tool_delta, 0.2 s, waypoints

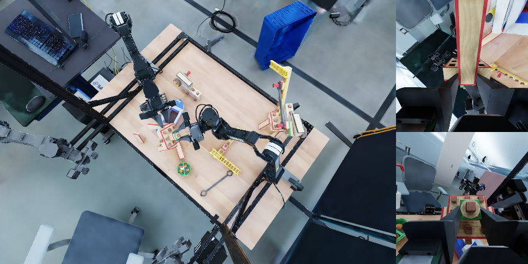R -107 899 207, -94 6 -33, -31 -49 81, 31. L -161 896 262, 30 50 -81, 59 57 57, 31. Camera 1109, 0 97 24, 100 0 0

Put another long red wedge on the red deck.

R500497500499500499469 L498500493501501500469
